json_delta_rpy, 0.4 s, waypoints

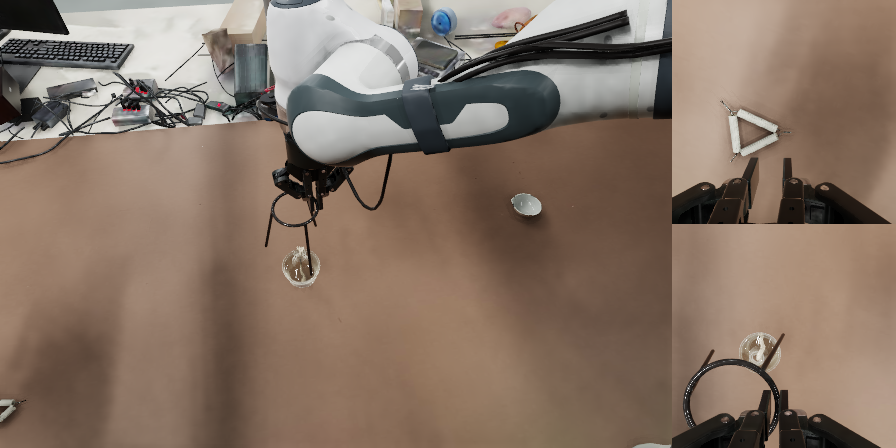R 477 -31 239, -1 0 -100, 15 -99 0, 9. L 274 542 106, -11 -5 -99, 35 -94 0, 23. Camera -2 -12 811, 60 -7 -80, -12 -99 -1

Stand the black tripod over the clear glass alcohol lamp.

{"right": {"position": {"x": -1.0, "y": 0.1, "z": 1.6}, "rotation": {"roll": 0.0, "pitch": 0.0, "yaw": 0.1}, "grip": 0.00}, "left": {"position": {"x": -19.9, "y": 49.9, "z": -26.2}, "rotation": {"roll": 0.1, "pitch": 0.8, "yaw": 2.4}, "grip": 0.26}}
